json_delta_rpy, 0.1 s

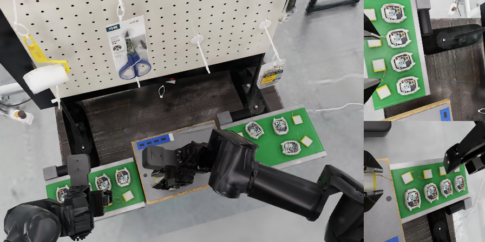R 461 44 170, 9 56 -82, 99 -15 0, 24. L 459 219 171, 42 -6 -91, -14 -99 0, 56. Camera 161 56 1198, 40 -10 -91, -25 -97 0

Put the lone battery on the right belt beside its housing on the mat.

{"right": {"position": {"x": 1.0, "y": 0.1, "z": -4.0}, "rotation": {"roll": -0.2, "pitch": 0.0, "yaw": -0.2}, "grip": 0.02}}
